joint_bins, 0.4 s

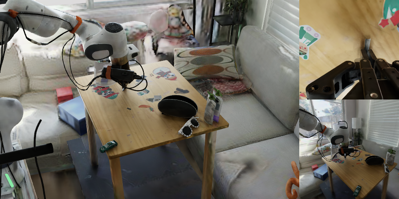R joints 69 7 -63 -124 26 137 -61, 588 112 15, 19 23 -95, -78 63 0, 6. Camera 71 -1202 875, 37 75 -56, 90 -44 0

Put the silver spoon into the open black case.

130 118 123 141 106 109 157 0
